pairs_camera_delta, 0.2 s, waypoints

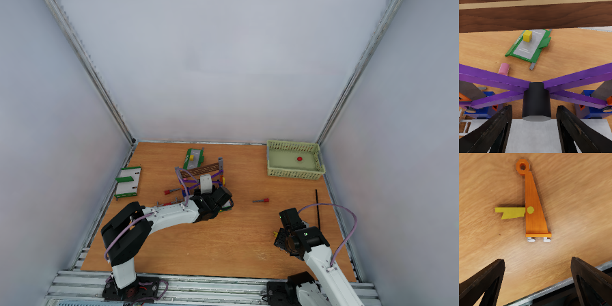R 231 361 745, 9 48 87, 87 39 -31, 65. L -120 161 884, -27 -33 91, 96 -17 22, 45. Camera 895, 0 -63 -77

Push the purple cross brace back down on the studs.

R: position x=+0 y=+0 z=+0 rotation rx=+0.0 ry=+0.0 rz=+0.1 grip=+1 | L: position x=+2 y=-8 z=-8 rotation rx=+1.0 ry=+0.9 rz=-0.8 grip=+1
